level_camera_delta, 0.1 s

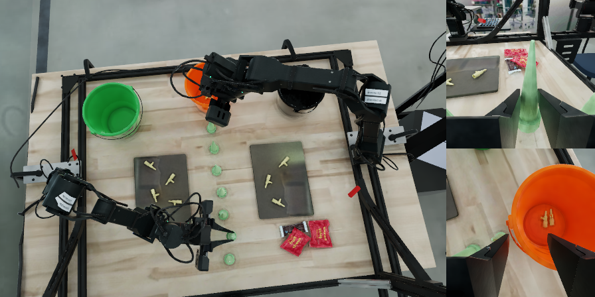R -34 880 384, -45 88 15, 28 -3 96, 39. L 7 955 -5, 96 26 -6, -6 0 -100, 17. Camera 1035, -1 97 25, 100 1 0

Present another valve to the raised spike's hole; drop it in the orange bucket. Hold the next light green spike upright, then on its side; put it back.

R503498489501497503501 L501513499500499500483
